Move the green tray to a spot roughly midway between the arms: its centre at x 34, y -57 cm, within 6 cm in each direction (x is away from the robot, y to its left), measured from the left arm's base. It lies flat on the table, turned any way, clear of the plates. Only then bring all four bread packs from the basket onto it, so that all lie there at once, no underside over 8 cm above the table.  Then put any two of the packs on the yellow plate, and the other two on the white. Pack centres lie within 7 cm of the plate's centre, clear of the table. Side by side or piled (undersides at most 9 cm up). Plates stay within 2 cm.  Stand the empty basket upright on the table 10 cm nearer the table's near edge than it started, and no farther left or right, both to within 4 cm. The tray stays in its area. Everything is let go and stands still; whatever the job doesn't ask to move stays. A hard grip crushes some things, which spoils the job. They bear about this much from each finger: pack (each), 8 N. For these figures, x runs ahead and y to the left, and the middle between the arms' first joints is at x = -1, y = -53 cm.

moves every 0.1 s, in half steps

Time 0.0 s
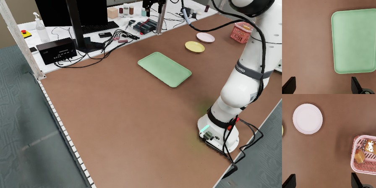C548 R734571630501600496578502562088e810524547 L529590475510599490575499566089e596528389

R513516512500496500500 L501522497502516499500
R526532524500494500500 L502544495504532500500
R560560539501488502500 L513578482506558500500
R589582550501484504500 L525600465507578502500
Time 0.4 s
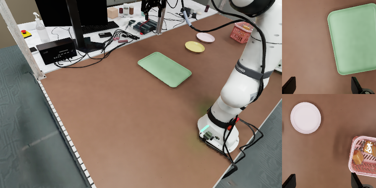C548 R738577634502600495576502565088e811524547 L529598476510599490585497552089e596528389

R618598552501480504500 L536610448510590503500
R635604545501478504500 L543608437510596505500
R638606538502476506500 L542602431512598504500
R637606534502476506500 L542596429512598504500
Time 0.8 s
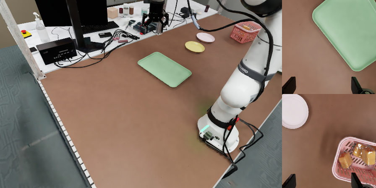C548 R754591642501600494570503571088e814523546 L533614472506599491599495514089e601525384

R635606530502476506500 L539590432512600504500
R633606531502476506500 L538588437512600504500
R632604534504476505500 L534582442512600504500
R632604538504474505500 L532580448512600504500
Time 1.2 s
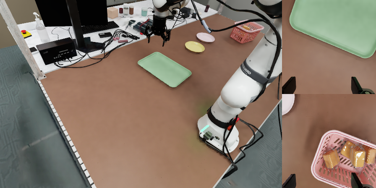C548 R774608649500600493562506578088e818523545 L538629465503600495593495464089e606523378

R631604541504474505500 L532586448510580505500
R629604543504474505500 L533596447508558504500
R627608548504476505500 L533610447505534502500
R627610553503476503500 L534620449505520502500
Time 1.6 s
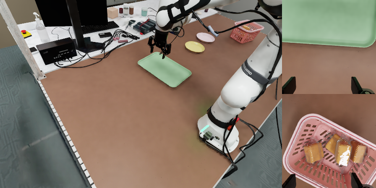C548 R794624655499600493552506585088e820523548 L542644459501600498576498435089e607522376

R618606552501476504500 L528604455503510501500
R607600552501478504500 L522586462503506501500
R582580535502482506500 L511550477
R560560522502486506500 L502522489
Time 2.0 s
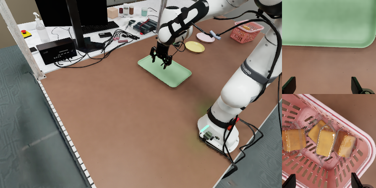C548 R814641661499600493542507590088e820526557 L547659453501600499574499433089e606523378

R532532511502490506500 L496504495
R512512508503494503500 L495498498
R501500508503496503500 L495498498
R496496508 L499498496
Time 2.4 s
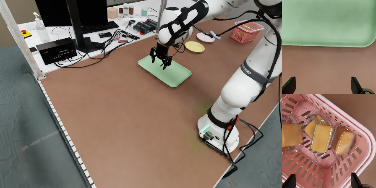C548 R817644662499600492540508591088e820526559 L546659453500600500573500432089e605523378

R496496508
R496496508
R496496506
R497496503
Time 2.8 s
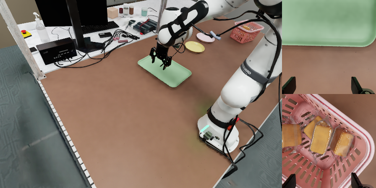C548 R816644662498600493539507592088e820526559 L546660452500600500573500432089e605523378

hold
hold
hold
hold
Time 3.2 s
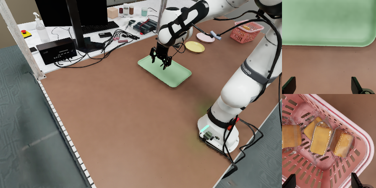C548 R816644663498600493539507592088e820526559 L546659452500600500573500432089e606523377

hold
hold
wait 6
L502524499
L504546499
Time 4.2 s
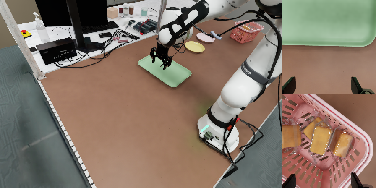C548 R816644663498600494539507592088e820526559 L546659452500600500573500432089e606522377

L517586487
L526620477
L531634474
L531636474
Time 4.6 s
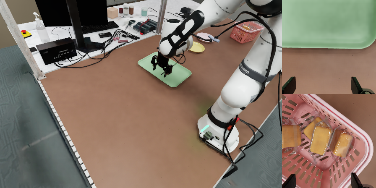C548 R816644663498600494539507592088e820526559 L550674448500600500572500431089e601525383

L518624487
L507612497
L503592507
L502576512
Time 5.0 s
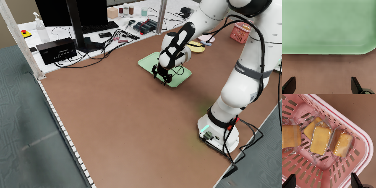C548 R816644663498600494539507592088e820526559 L553687445500600500572500430089e595529390

L505558519
L510546526
L518530532
L524522536
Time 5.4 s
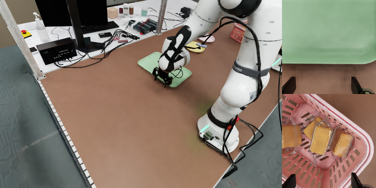C548 R816644662498600494539507592088e820526559 L556693447501600500572500430089e592532395

L534514539498492501500
L541512542498486501500
L553512544498480501500
L559512544498476501500
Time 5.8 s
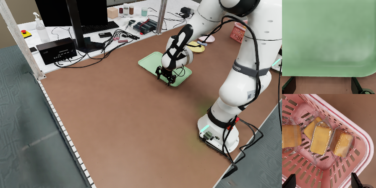C548 R816644662498600494539507592088e820526559 L563694452501600500575500434089e594532398

L564512546498472501500
L564514546498472501500
L559514544498472501500
L552514542498474501500
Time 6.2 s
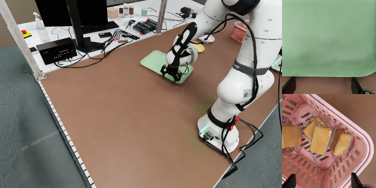C548 R816644662498600494539507592088e820526559 L573694457500600500582500443089e599532400

L546514543498476501500
L544514543497476499500
L537514542497478499500
L533514537497478499500
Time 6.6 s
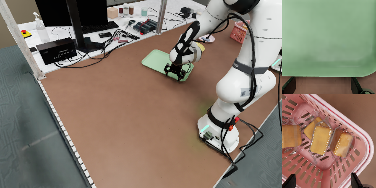C548 R816644662498600494539507592088e820526559 L579693462500600501586501450089e602533402

L530514534497480499500
L528514530496480500500
L526512531495482498500
L526512531495482498500
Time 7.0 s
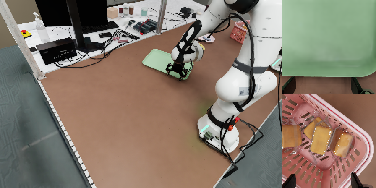C548 R816644662498600494539507592088e820526559 L583693465500600501589501455089e603533404

L520512525496486500500
L513514518496488500500
L507514512496490500500
L503514507496492500500
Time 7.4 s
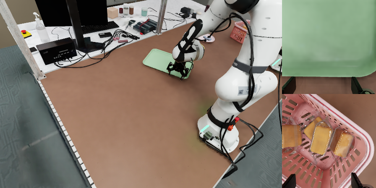C548 R816644662498600493539507592088e820526559 L585693468500600501591501458089e605534405

L503514507496492500500
L503514507496494500500
L503512507497494499500
L503510507
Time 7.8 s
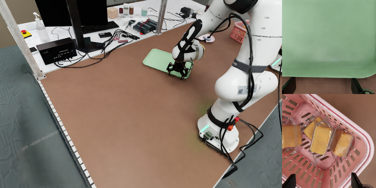C548 R816644662498600493539507592088e820526559 L585695468500600500592500460089e605534406

L501506504
hold
hold
L499496498
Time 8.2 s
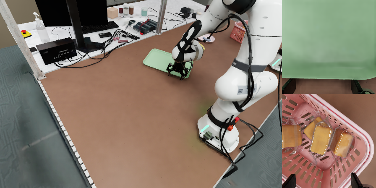C548 R816644662498600493539507592088e820526559 L585696469500600500592500461089e605535407

L499496498
L499496498
L499496498
L499496498
L499496498
L499496498
L496480478
L490464457
L488432451
L485404450
L476394471500512500500
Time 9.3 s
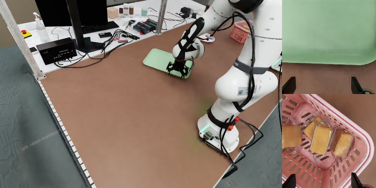C548 R816644662498600493539507592088e820526559 L583689465500600499593500462089e606531400

L466398489502520499500
L440420529502544499500
L418444561500566500500
L395466595499582498500
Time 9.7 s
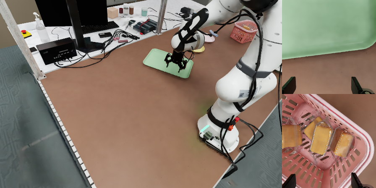C548 R816644662498600493539507592088e820526559 L577676467500600500585501448089e607526391

L382482617497590499500
L377494632497596499500
L375506639497598499500
L374510642497600497500
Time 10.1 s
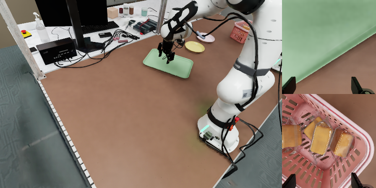C548 R816644662498600493539507592088e820526559 L560669484499600501554501416089e601531398

L369512641496600500500
L366510642496600500500
L364508643497600499500
L366510642497594499500
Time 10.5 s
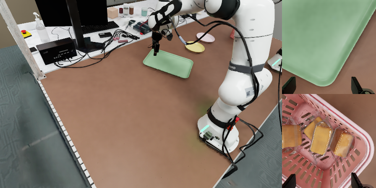C548 R816644662498600493539507592088e820526559 L540666505500600500501500400089e589543410

L367510640497588499500
L388516617498572501500
L407520595500556500500
L435524561500536500500
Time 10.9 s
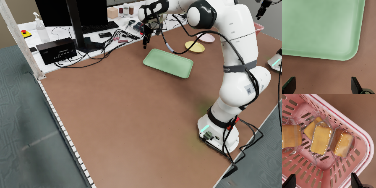C548 R816644662498600493539507592088e820526559 L527665520500600500467500405089e580557418

L456524536500520500500
L468520518500512500500
L476516509498508501500
L480514503499506503500
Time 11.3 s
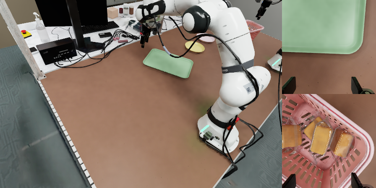C548 R816644662498600493539507592088e820526559 L525666523501600500463500407089e578562421

L479514501
L483514500
L489512500
L496506500
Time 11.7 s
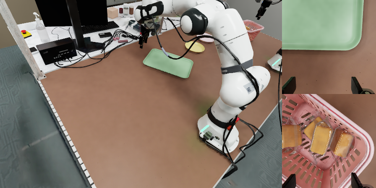C548 R816644662498600493539507592088e820526559 L522667523500600500461500408089e576564421

hold
L503498501
L503496501
hold
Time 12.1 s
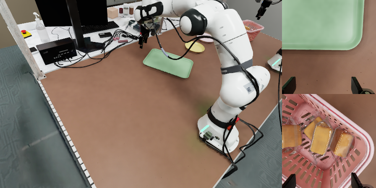C548 R816644662498600493539507592088e820526559 L522668524500600500461500408089e576565421

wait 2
L492524507
L485550516
L481590518
L478622517
L481630518
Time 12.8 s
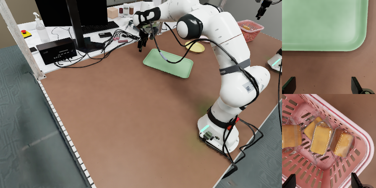C548 R816644662498600493539507592088e820526559 L521676524501600498461499408089e575570423

L483624517
L492592512
L500564506
L515532494
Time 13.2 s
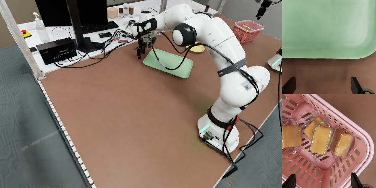C548 R816644662498600493539507592088e820526559 L521694524502600499461499408089e572580426

L530512482
L541500474501496504500
L549490465501494502500
L553480454499490503500
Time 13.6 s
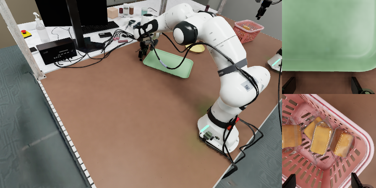C548 R816644662498600493539507592088e820526559 L526696523501600500460501408089e573577425

L558474444499486503500
L561474436499482503500
L564478431499480503500
L567480428499480503500
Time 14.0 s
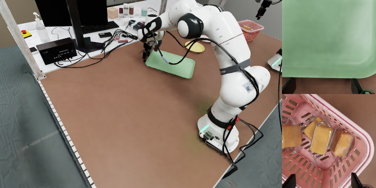C548 R816644662498600493539507592088e820526559 L533695518501600500465500406089e575569423

L569484427499480503500
L569484427499480503500
L569486427499478503500
L569484429500478504500
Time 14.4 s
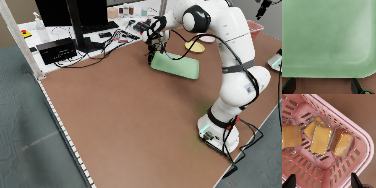C548 R816644662498600493539507592088e820526559 L542695511502600499472500404089e579561420

L570484431500478504500
L572484430500478504500
L572484430500478504500
L573484432501476504500
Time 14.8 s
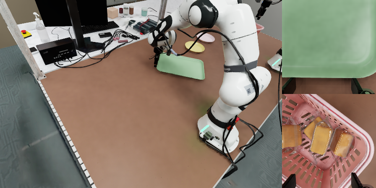C548 R816644662498600493539507592088e820526559 L553695504502600499480500402089e583554417

L573484432501476504500
L575484433501474504500
L578482434500474504500
L582482435501474504500
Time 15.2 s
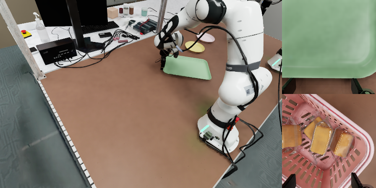C548 R816644662498600493539507592088e820526559 L564695498502600499489499401089e588548415

L587482437501474504500
L594482437501472504500
L596482438501470504500
L603482440501468504500
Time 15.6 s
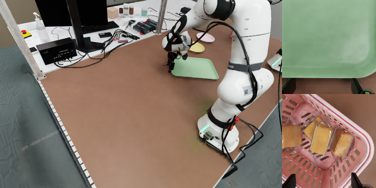C548 R816644662498600493539507592088e820526559 L576695492502600499498499400089e593544414

L608482440501468504500
L609484444503468503500
L609484448503468503500
L600486454503468503500
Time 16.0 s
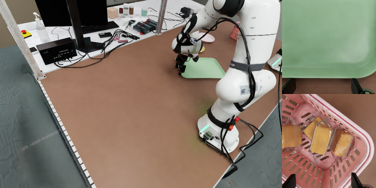C548 R816644662498600493539507592088e820526559 L596695486501600498511498401089e602540412

L591486459503470503500
L582486467503472503500
L572486471503474503500
L564488476503476503500
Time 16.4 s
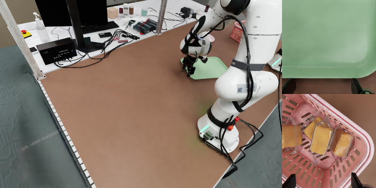C548 R816644662498600493539507592088e820526559 L609695483501600498520498402089e608538412

L558488478503478503500
L553488482503478501500
L549490484503480501500
L542490486504482500500
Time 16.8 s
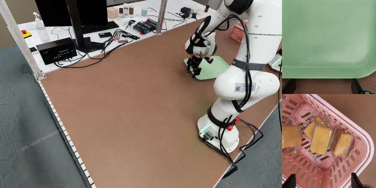C548 R816644662498600493539507592088e820526559 L619695482501600498527498404089e613538412

L537490486504482500500
L534490487504482500500
L531490486503482501500
L530492489503482501500
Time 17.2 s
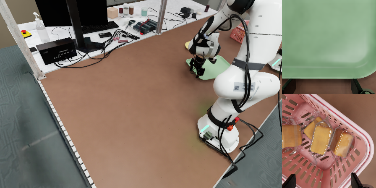C548 R816644662498600493539507592088e820526559 L625695482501600498532498405089e615538412

L530492489503482501500
L519492489503486501500
L509492490503488501500
L501492491503490501500
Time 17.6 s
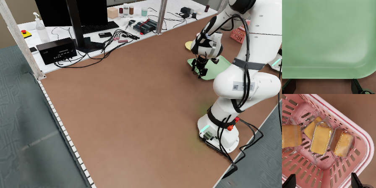C548 R816644662498600493539507592088e820526559 L629695481500600498534498406089e617538412

L495492491503490501500
L495492491503490501500
L496492491503490501500
L499492492504492500500
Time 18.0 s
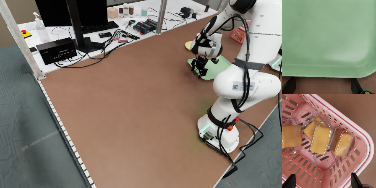C548 R816644662498600493539507592088e820526559 L628695481500600499537499407089e617538412

L501492491
L500492494
L499494496
hold
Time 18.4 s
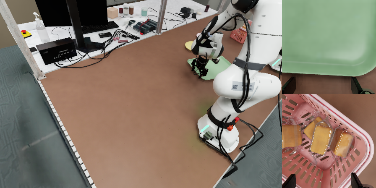C548 R816644662498600493539507592088e820526559 L628694480500600500539500408089e618537411

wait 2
L503504501
L503504501
L501504502
L501504502
L501504502
L501504502
L501504502
R481506505497520503473 L485490489
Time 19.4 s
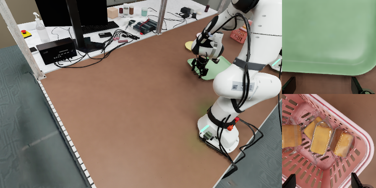C548 R816644662498600493540507592087e820526559 L628694480500600500539500408089e618536410

R459512509491538505473 L469474475
R439526519488548509476 L453436460502500493500
R425540533485552510487 L440398450504500488500
R436556524488538509500 L430360439508500482500
